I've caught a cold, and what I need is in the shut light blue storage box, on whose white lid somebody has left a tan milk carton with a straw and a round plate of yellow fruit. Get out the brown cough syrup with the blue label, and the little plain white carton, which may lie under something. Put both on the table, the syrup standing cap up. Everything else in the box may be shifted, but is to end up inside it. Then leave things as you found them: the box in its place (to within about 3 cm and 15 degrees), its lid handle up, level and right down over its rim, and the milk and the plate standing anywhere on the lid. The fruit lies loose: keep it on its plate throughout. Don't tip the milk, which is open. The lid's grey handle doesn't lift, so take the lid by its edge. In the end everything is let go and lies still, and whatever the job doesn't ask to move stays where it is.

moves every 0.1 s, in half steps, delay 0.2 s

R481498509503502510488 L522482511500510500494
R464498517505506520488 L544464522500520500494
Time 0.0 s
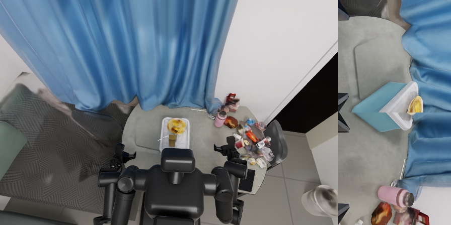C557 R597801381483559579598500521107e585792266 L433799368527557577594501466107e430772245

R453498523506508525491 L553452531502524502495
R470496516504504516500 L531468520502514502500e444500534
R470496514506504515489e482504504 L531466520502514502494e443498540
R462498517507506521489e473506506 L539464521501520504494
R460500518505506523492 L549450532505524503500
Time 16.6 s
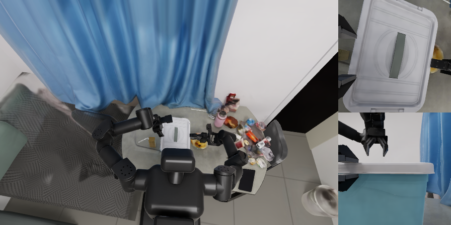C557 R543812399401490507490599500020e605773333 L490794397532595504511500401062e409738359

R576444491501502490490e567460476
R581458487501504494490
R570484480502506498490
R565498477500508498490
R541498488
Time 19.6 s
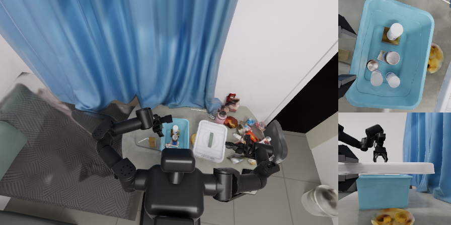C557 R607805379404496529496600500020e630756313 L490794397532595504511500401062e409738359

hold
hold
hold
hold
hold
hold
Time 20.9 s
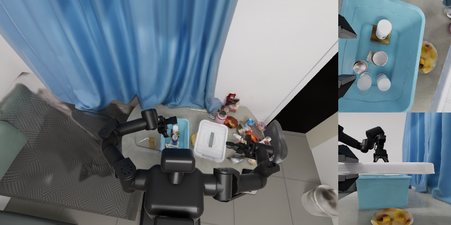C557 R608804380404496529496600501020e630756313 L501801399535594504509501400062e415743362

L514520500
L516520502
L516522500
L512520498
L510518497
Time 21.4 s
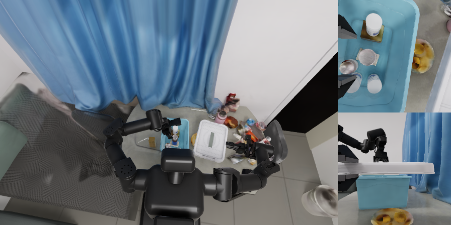C557 R608804380404496529496600501020e630756313 L508806399537593503509500400062e420745364

L508514497500502498500
L506512499e500490502
L504512497e501488504
L500510502
L504508499
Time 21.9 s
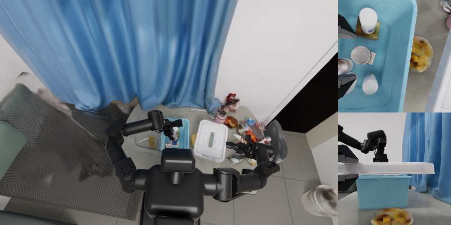C557 R608804380404496529496600501020e630756313 L511809398538593503508500400062e422746365

L504508499
L502506500
hold
hold
hold
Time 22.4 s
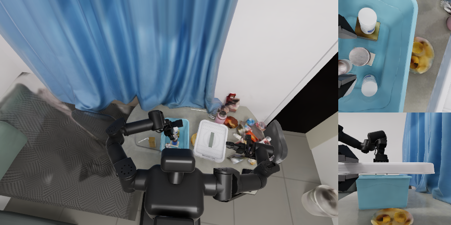C557 R608804380404496529496600501020e630756313 L511811399537593503508500400062e423746365

L510530499
L520556501
L520562495
L516552498
L508530499500500500466
L502512498500500500466
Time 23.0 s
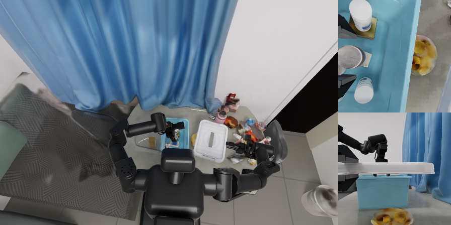C557 R608804380404496529496600501020e630756313 L515820399538593503508500400062e426749365

L500500500500500500476
L498500500500500500487
L498500500500500500488
L500500500500500500488
L484464498
L469428498
L466406503
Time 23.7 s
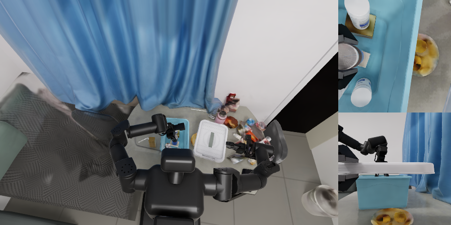C557 R608804380404496529496600501020e630756313 L515822399537593503508500400041e426750365

L470404502
L470406500
L470406502
L480404503
L490402503
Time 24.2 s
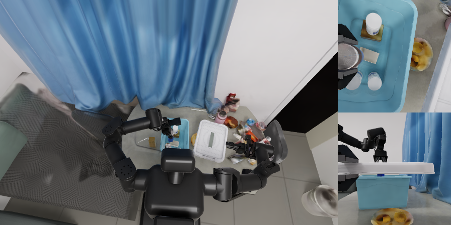C557 R608804380404496529496600501020e630756313 L507801398537593502508499400041e419740365

L499438504
L501476504
hold
hold
L478486513
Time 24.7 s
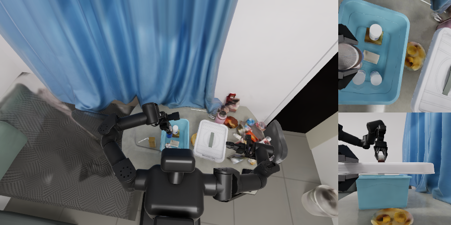C557 R608804380404496529496600501020e630756313 L505786399538593504508501400041e416733365

L456474530
L458474534
L456488534
L447498540
L436500547
L461500528
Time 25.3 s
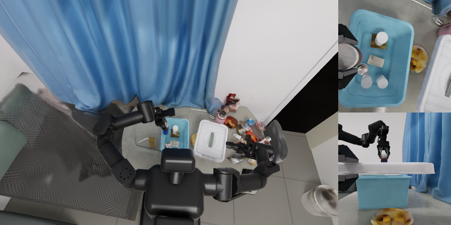C557 R608804380404496529496600501020e630756313 L496783405538592503507500400041e411728362

L463508527500500502490
L455514537
L440518545500500500490
L449532539
L454546535
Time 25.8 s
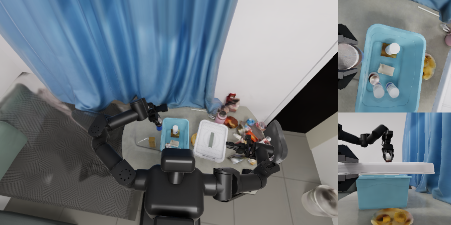C557 R608804380404496529496600501020e630756313 L484785414537593503506500400041e406726358

L461550526498500500490
L472558518
L482566513
L487568508498500500490
L492568503
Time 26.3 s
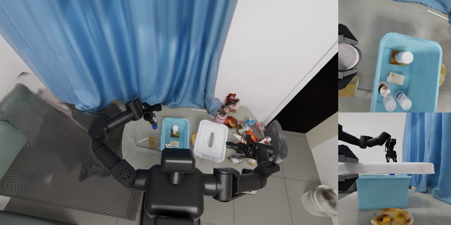C557 R608804380404496529496600501020e630756313 L475796422538593503505501400041e404730356

L496572501
L498576498e510546499
L498546498e508534499
L504538497
L503540504
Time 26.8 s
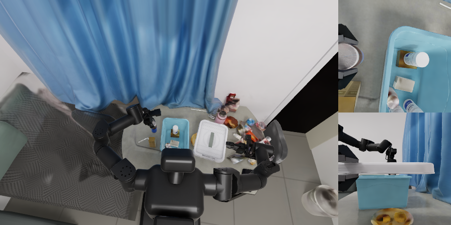C557 R608804380404496529496600501020e630756313 L473814422537593502505500400041e406738356

L500546500
L498538498
L500530500
L500524500
L500516500
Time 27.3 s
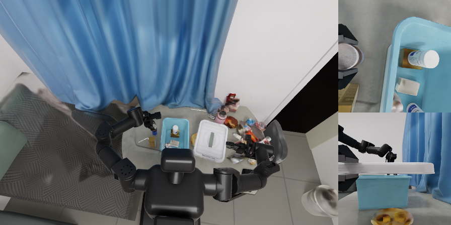C557 R608804380404496529496600501020e630756313 L473823422538593502505500400041e407743356

L500512502
L500512502
L500512502
L500510500
L500510500
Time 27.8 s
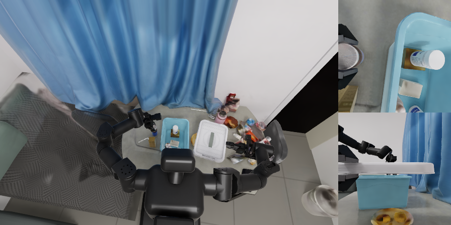C557 R608804380404496529496600501020e630756313 L473827422538593502505500400041e408745356

L500510502
L500508502
L500504502500500500524
L500500502500500500524
L498500500500500502518
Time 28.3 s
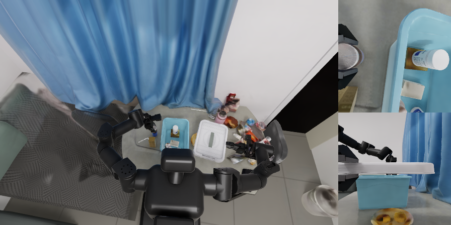C557 R608804380404496529496600501020e630756313 L473830422538593502505500400043e409746357

hold
hold
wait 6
L506460497500506502500
L509420495501512504500
L530412486503512504500
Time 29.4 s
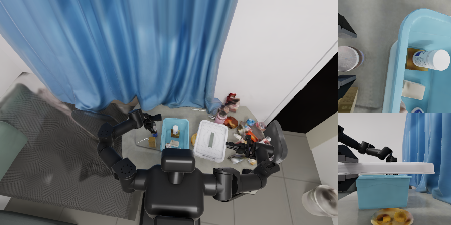C557 R608804380404496529496600501020e630756313 L473829422537593501504499400063e409745357

L548430469503510504500
L559450459502512502500
L559460463502510502500
L552470466502508502500e516504510
L556476466502508502500e520510511
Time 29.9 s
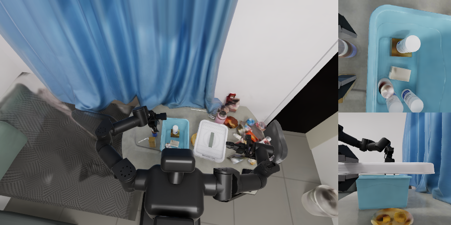C557 R608804380404496529496600501020e630756313 L483813415533594499495500400063e409738359

L561484461500508502500
L556490466500508502500
L554504470500506502500
L559516472500506502500
L554520470498508502500
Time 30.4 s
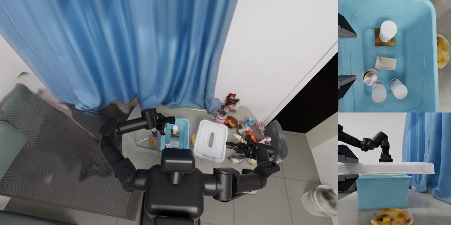C557 R608804380404496529496600501020e630756313 L496808407530595498489501401063e415739363

L545534477498506502500
L542550482499506504500
L536552481499506504500
L526558486498506502500
L521564491498506502500
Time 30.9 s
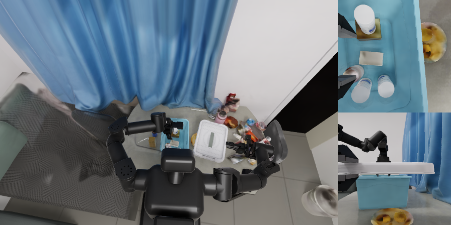C557 R608804380404496529496600501020e630756313 L509816401527596496482501402063e425744367

L517564492499504504500
L511538494e518528496
L506532497500502502500e511526494
L508534497
L507534495498502500500
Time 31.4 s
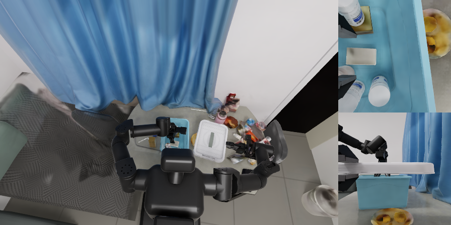C557 R608804380404496529496600501020e630756313 L514829399525597495478501402063e432750367

L504528497
L502522500500502502500
L504518499
L504516499
L502514500
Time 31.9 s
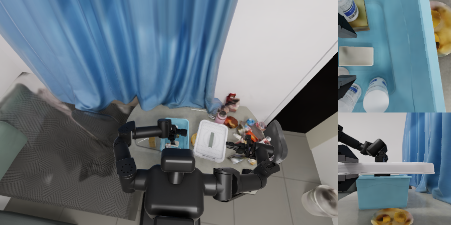C557 R608804380404496529496600501020e630756313 L515835399524597494476500403063e434754366

L500514500
L502512500500502500500
L502512500
L500510500
L498506498
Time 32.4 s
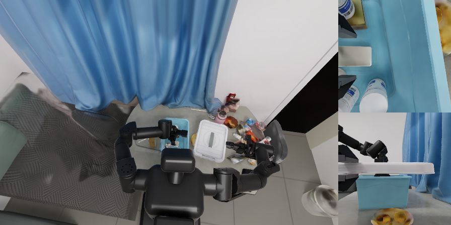C557 R608804380404496529496600501020e630756313 L516838398524597494475500403063e436755366

hold
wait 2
L506530499
L512560498
L513566494
L509556495
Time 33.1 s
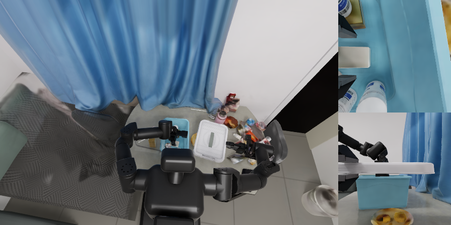C557 R608804380404496529496600501020e630756313 L517842399524597495475501403063e437757366

L506528497498500500468
L500510498498500502468
L500500502500500500478
L500500500500500500490
L498500500500500500490
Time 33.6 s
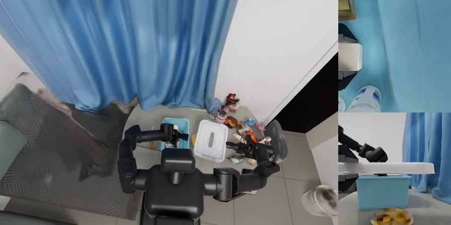C557 R608804380404496529496600501020e630756313 L519851398523597494475500403043e441761364

L498500502500500500490
L488458504
L479414507
L478390513
L480390513e459458508
L481390511e464460505
L487390510
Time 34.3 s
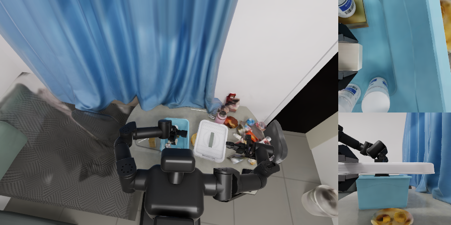C557 R608804380404496529496600501020e630756313 L515835398523597493475499403043e435753366

L493388507
L499388506
L503432506
L503476506
hold
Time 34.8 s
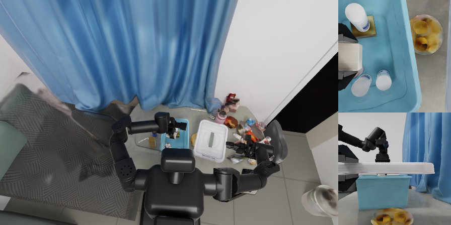C557 R608804380404496529496600501020e630756313 L512810399523597494475500403043e428743368

hold
R471500508500498500490 L483492482
R442500518500494502490 L467484468
R432496520501492504490 L463480465
R432498522501492504490 L462482463
R433494524503492504490 L460484459504502497490
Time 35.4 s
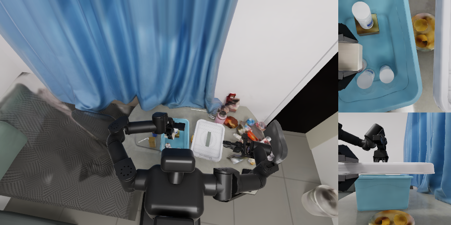C557 R600805382404496527496600501020e629757313 L508807395523597493475499403043e424741367

R433496524503492504490 L460486461
R435494523501492504490 L458492459
R433494524501492504490 L458494457
R433492524503492504490 L458494457
R433494524501492504490 L458496457500502500490
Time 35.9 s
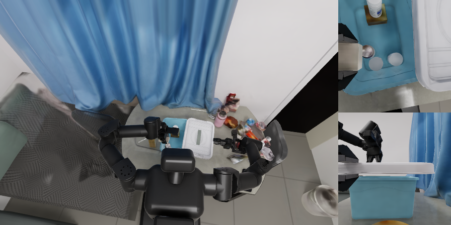C557 R583805388402494520494600501020e625761318 L497804384524597494474501403043e412740360

R431494524501492504490 L458502457
R433494526501494504490 L458504459502502500490
R435496525501494504490 L460510457
R435496525501492504490 L460516459500502500490
R435496523501492504490 L460520459
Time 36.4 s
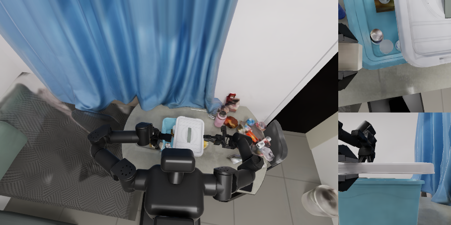C557 R566805393401492513492600501020e618766324 L486804373523597494473501404043e400739351

R438506519500494502490 L460530461
R440516517500494502490 L460540459498502500490
R457516510 L469532466
R467522507 L476542475
R473536506 L479556479
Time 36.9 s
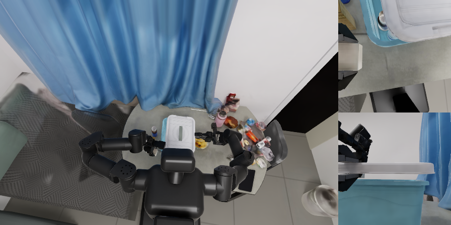C557 R550806398401489507489599500020e610769332 L475810364523597493471500404043e391738339

R476530501 L481548480
R478514501 L488550488498502500490
R478504503 L493564495
R480502503 L491560491
R490502499500500498490 L495558495
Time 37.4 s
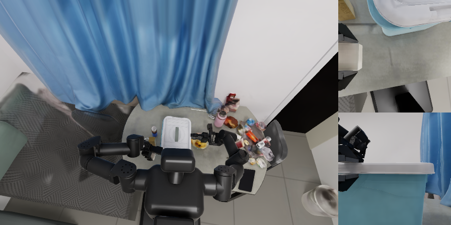C557 R544812399401490507490599500020e605772335 L472822360524597494470501405043e388741334

R498502500499500494490 L500566500e512538500
R500498498499500494490 L499564496e512538498
R504498499 L501558496
R504498499499500496490 L500550502
R502500498 L498542500
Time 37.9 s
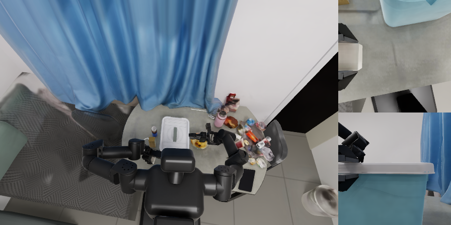C557 R541812400400493507493600501020e604772334 L471838359523597493470500405043e390747334

R502498500500500498490 L500534500
Re512492498 L500528500
R502500498500500498490e512490498 L500522500
R504504497499500494490 L500518500
L502514502
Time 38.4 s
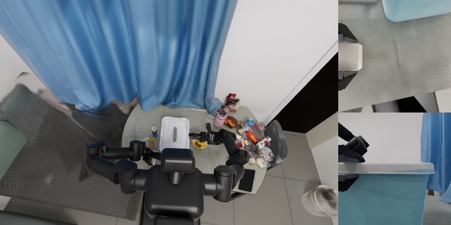C557 R541812400400495507495600500020e605771334 L471847359523597493470500405043e392751335

R502500500500500498490 L500512502
R502500500499500496490 L500512502
L500512502
R504500499500500498490 L502512502
L500510502
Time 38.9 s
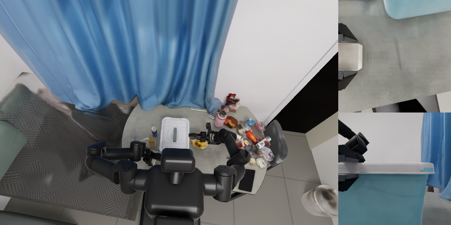C557 R541813400400499507499600500020e606770334 L471850359523597492470500405043e393752335

R502500498500500498517 L500506502500502500520
R502500498500502498517 L500502502500502500520
R504500499500502500514 L500502502500500500515
R504504497 L500500502
R504506497
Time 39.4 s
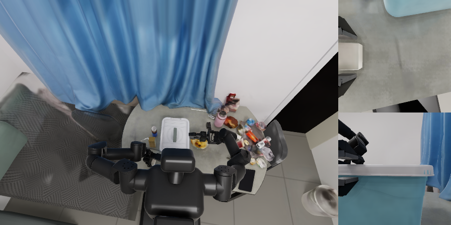C557 R541812400400499507499600501033e607770334 L471851359523597492470500405060e393753335

R504506497
R504506497
R502506498
R502506498
R502504498
R502504500
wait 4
R530506496497502490500 L500470502
R558510494496506484500 L500440500500498498500
R566508497496510484500 L503432504501496496500
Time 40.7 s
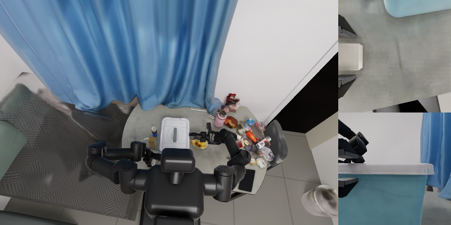C557 R542813399400501508501600500035e608770333 L471851359523597492470499405061e393752335

R563516491494510483500 L501436510501496496500
R565522489493510481500 L500434516499496496500
R561520491494510483500 L499440518
R557522492494508483494 L499446533502496498500
R561528491495510480494 L500448542501494496500
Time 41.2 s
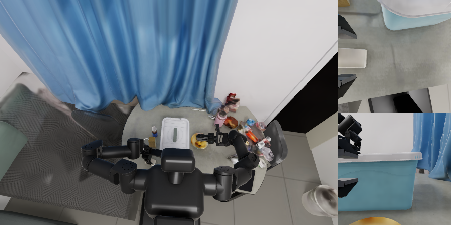C557 R558817398403518516517598495035e616767327 L471835360526596492473500404061e389746333

R557526492496510482500 L498454545501492496500
R555532490496510482500 L497460553499492496500
R555536492496510482500 L496462561499492496500
R553534492496510482500 L497464563501492496500e503502506
R553538492495510480495 L497470563501492492500e502506502
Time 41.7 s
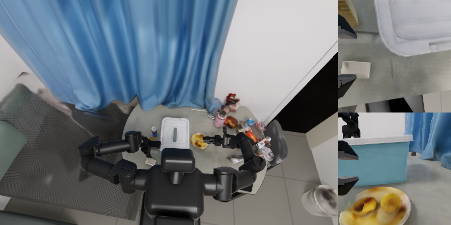C557 R573825397409534522533594488030e621764322 L471823371530595493479500402061e388742334

R553540492496510482495 L497478563498490488500
R550538493496510484500 L492482560499490490500
R532524496498506488500e511490490 L495490537499494496500
R523516495499506492500e509490493 L496494529499496496500
R523520495497504490500 L498494529497496492500
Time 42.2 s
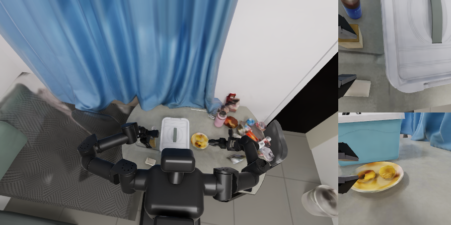C557 R586834395417549528545587482025e624763318 L470817385537593496486501401061e389742335

R523520495497504490500 L494494531499494492500
R522518495497504492500 L496496527499496494500
R518512496499504494500 L497498521
R514510498 L498498514498498498500
R510508497500502498500 L498496512499498496500
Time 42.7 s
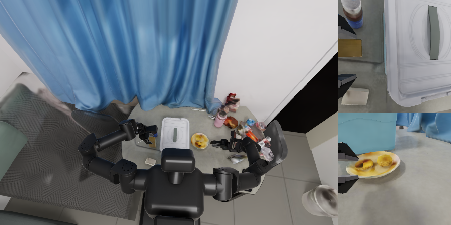C557 R591838395422555531551583479025e625762317 L470815392542591496490501401061e390743336

R510508499497502496500 L498496512
R508508497 L495498511500498498500
R508506499500502498500 L497500508
R508506497 L497500508498498498500
R504504497500500498500 L499500506
